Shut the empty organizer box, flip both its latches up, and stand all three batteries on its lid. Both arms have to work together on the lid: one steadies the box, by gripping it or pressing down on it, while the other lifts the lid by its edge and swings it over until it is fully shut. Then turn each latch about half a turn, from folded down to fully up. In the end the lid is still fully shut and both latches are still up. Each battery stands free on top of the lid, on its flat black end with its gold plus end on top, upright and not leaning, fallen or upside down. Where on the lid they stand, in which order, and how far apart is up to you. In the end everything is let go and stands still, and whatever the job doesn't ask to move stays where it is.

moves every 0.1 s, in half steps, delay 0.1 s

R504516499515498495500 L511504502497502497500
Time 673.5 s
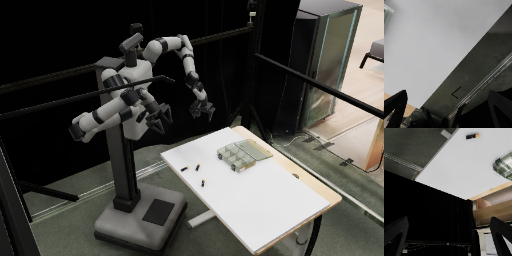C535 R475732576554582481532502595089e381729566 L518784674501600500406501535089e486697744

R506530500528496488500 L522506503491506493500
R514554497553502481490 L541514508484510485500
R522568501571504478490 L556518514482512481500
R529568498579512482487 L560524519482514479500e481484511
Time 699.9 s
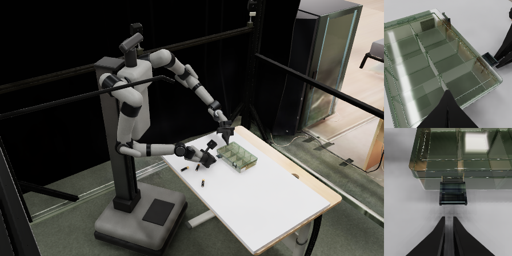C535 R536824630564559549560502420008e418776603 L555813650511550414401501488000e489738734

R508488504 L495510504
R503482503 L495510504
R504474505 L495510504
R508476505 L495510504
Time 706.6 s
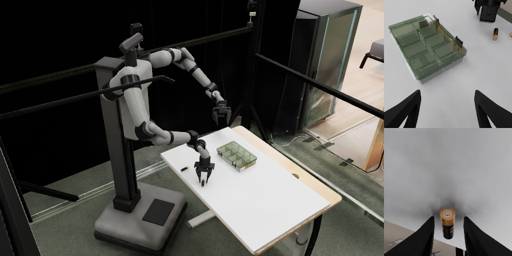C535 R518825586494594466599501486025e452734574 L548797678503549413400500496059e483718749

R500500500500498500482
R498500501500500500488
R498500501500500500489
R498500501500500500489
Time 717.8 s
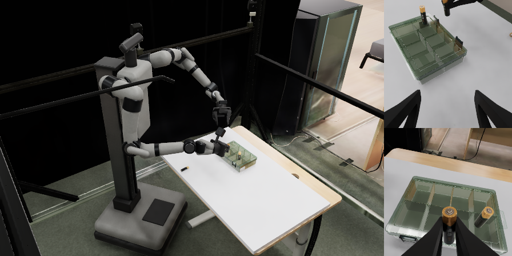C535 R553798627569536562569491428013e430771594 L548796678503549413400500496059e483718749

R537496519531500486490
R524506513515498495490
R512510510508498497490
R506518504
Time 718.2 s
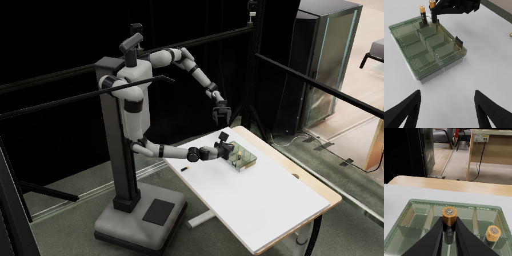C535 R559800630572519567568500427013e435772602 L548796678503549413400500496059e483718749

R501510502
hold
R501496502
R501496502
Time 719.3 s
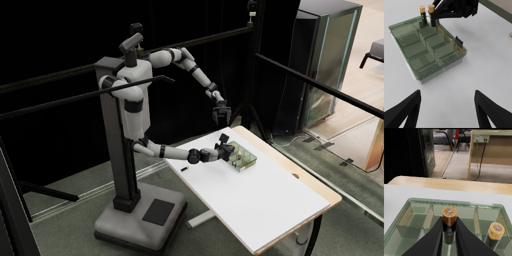C535 R560802631572517568569501427013e437772603 L548796678503549413400500496059e483718749

R501526502
R500526500
R500516500
R500512500
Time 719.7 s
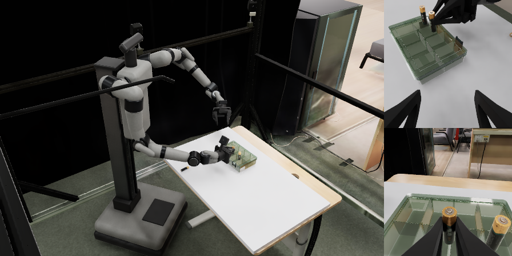C535 R560806631572517568569501427013e438772604 L548796678503549413400500496059e483718749

R500506500
R500506500
R500504500498500501522
R500504500498500501522
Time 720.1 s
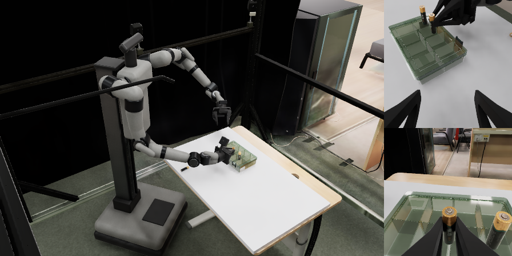C535 R560807631572517568569501427014e439772604 L548796678503549413400500496059e483718749

R500502500500500500519
hold
hold
hold
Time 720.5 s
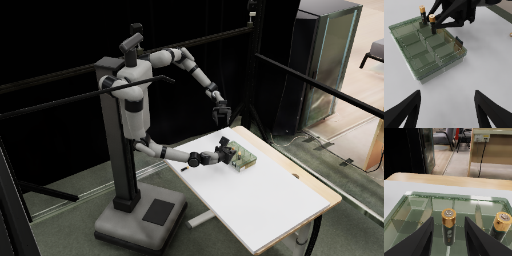C535 R560807631572517568569501427033e439772604 L548796678503549413400500496059e483718749

hold
R490496491
R484488485
R468484477488498515500
R454496474477498532500
R433496473465500545500
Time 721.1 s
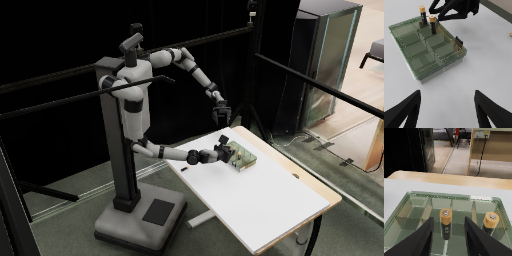C535 R557803628570524567569501428033e435772600 L548796678503549413400500496059e483718749

R418498473458500556500
R407500472455500557500
R412498468452502556500
R411500473452502556500
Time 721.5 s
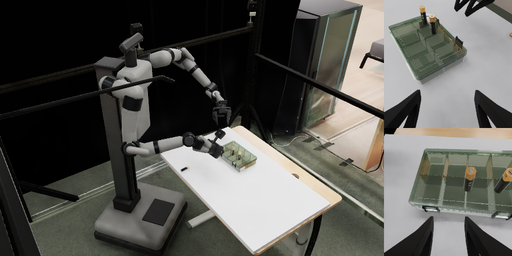C535 R540803624552565555568508427033e430766586 L548796678503549413400500496059e483718749

R412498475451502554500
R416496473451504552500
R415498476451504552500
R417502477451504552500
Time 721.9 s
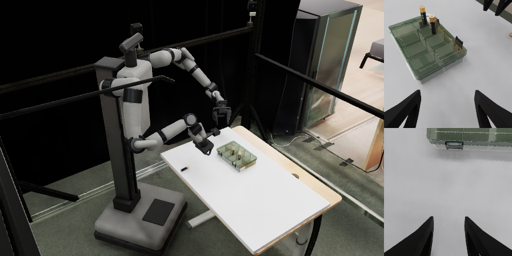C535 R521805621519594528563510423033e440753578 L548796678503549413400500496059e483718749

R417500471446504551500
R411502471443504555500e654228544
R404502469438506559500e665206604
R437492438434514545500e641254625
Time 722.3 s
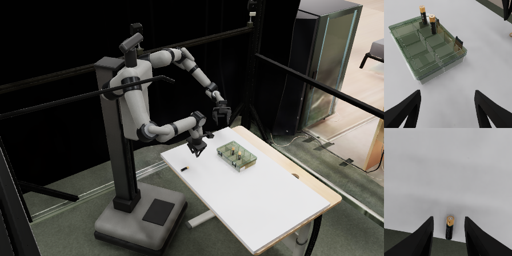C535 R504810626489599511565516426033e455733578 L548796678503549413400500496059e483718749

R480488388423522528500e603324631
R517498400443518506500e557406598
R531510463480504492500
R499528509
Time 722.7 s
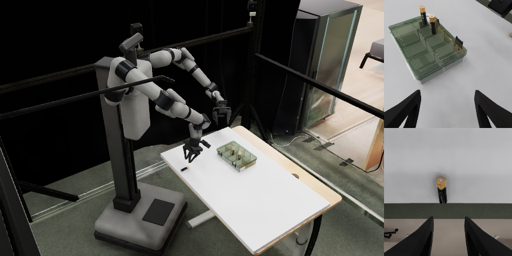C535 R499811613472594480556499417033e472707594 L548796678503549413400500496059e483718749

R484532504
R492518496e506498517
R496506499e506490517
R499498504
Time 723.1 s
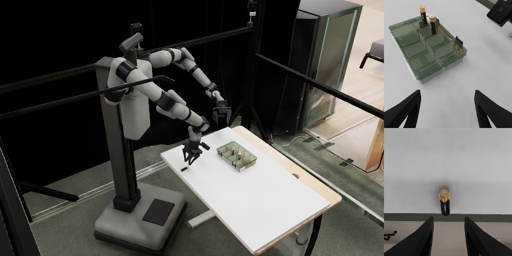C535 R497816613471594480557500418033e473709596 L548796678503549413400500496059e483718749

R503496503
hold
hold
R494516502
R490530502500498500500
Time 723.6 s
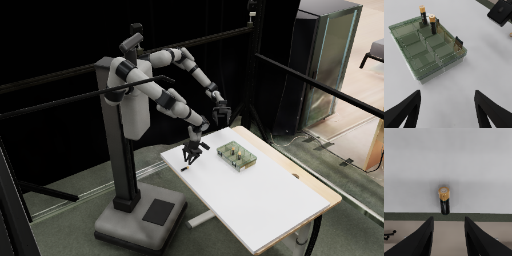C535 R497816613472594480557500418033e473708597 L548796678503549413400500496059e483718749

R485538501
R482540498499496503500e506514523
R488534496e507506525
R496524501
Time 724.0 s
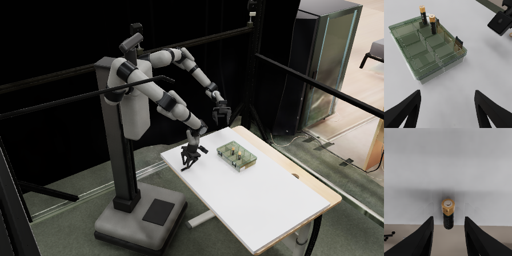C535 R494823613471594480558500419033e474711599 L548796678503549413400500496059e483718749

R502512506
R496510499
R496508499500498500467
R497506499500498500467
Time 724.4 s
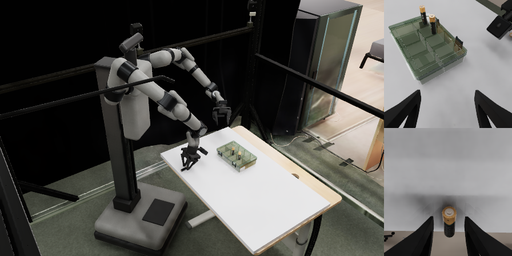C535 R495825614472594480558500419026e474712600 L548796678503549413400500496059e483718749

R497504499500498500481
R496502499500498500489
R496502499500500500489
R497504497498500501489
R497504499e503498508
R496502499
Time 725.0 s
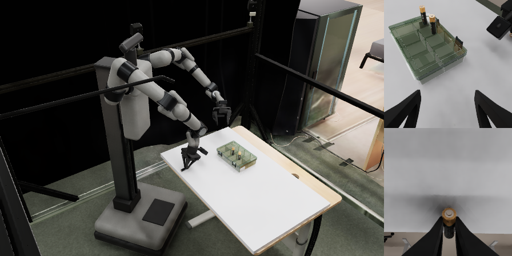C535 R495825614472594480559500419013e474712601 L548796678503549413400500496059e483718749

R497502499
hold
hold
hold
R498488501
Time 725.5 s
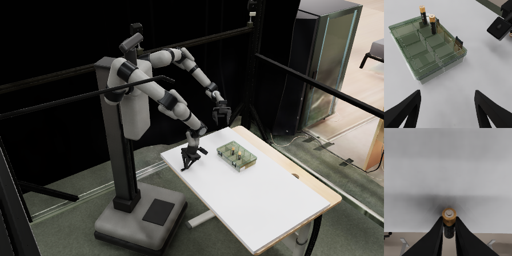C535 R495825614473594479560499420013e475711602 L548796678503549413400500496059e483718749

R498474501
R515454505507498495490
R537440503510498486490
R566436517526498467490
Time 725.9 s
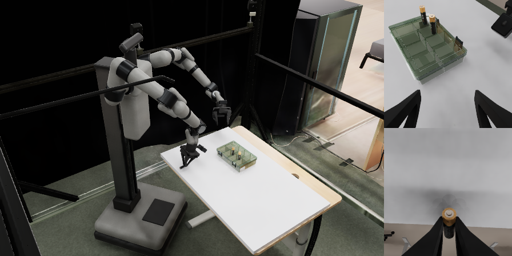C535 R495820616473595483559503420013e474707599 L548796678503549413400500496059e483718749

R581440524540496453490
R589442523545498448490
R590446518543498448490
R589452527543498448490
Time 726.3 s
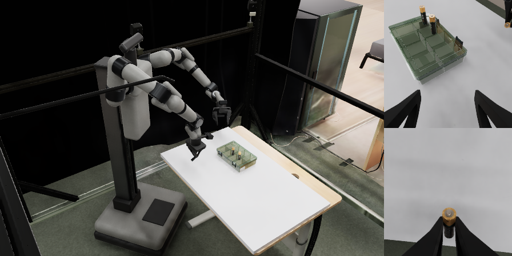C535 R510810623505599512563506422013e468696589 L548796678503549413400500496059e483718749

R588456532543498448490
R589460534544498446490
R581470534545496448490e476556458
R581476534543498448490e484580468
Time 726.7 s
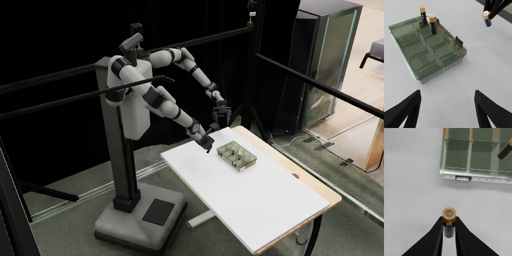C535 R530801631541581543567505426013e462698581 L548796678503549413400500496059e483718749

R586480531543500448490
R575490530537500455490
R565498532532500459490
R545504537522498473490
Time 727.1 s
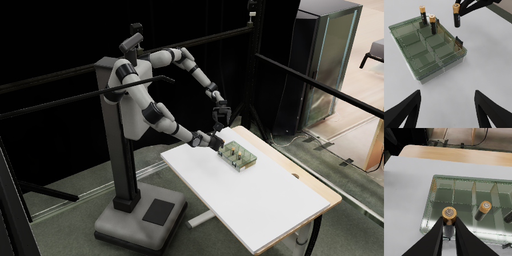C535 R547797636565546560568501426013e461714578 L548796678503549413400500496059e483718749

R528516530512498487490
R513522512
R510518505
R503510503
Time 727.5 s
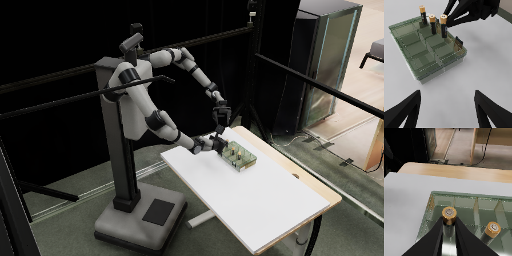C535 R551801640569534564568501427013e462725582 L548796678503549413400500496059e483718749

R503502503e497508497
R503496503
R503496503
R501502497
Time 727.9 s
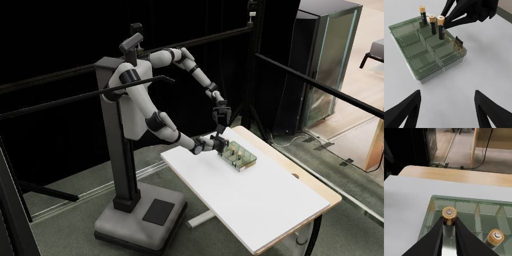C535 R552800641569532565568501427013e462727583 L548796678503549413400500496059e483718749

R501504496
R501500497
hold
hold
